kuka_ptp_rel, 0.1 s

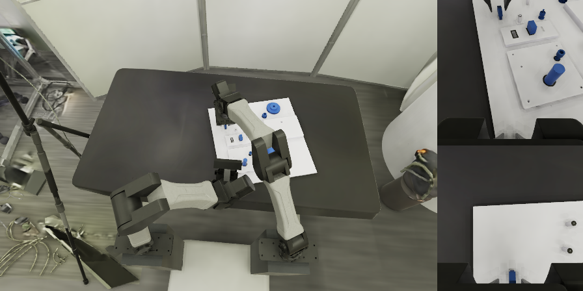R joints 27 138 120 -45 8 16, 485 -15 38, 46 8 -89, 16 -99 0, 29. L joints -64 100 51 -13 -40 -52, 229 -31 19, 74 -4 -67, -4 -100 1, 15. Camera -95 -15 934, 47 2 -88, 5 -100 0

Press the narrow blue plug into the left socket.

R: PTP_REL {A1 0.00, A2 -0.01, A3 0.04, A4 -0.05, A5 0.00, A6 0.02}
R: GRIP(28.8)
L: PTP_REL {A1 -0.01, A2 0.02, A3 0.08, A4 -0.14, A5 -0.05, A6 -0.13}
L: GRIP(14.5)
